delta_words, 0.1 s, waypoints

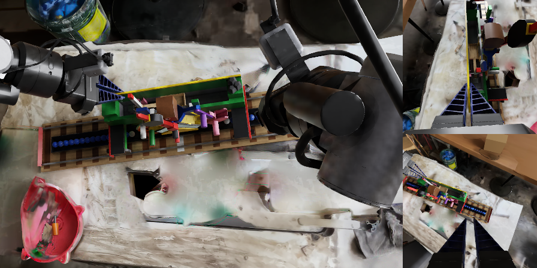R 32 578 224, -27 82 50, 88 0 47, 19. L -305 737 306, 57 82 6, 9 0 -100, 10. Camera 855, -16 95 27, 99 17 0

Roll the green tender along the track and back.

R right 0 tipaway 0 open 1 L right 2 down 1 near 2 tipaway 0 close 10
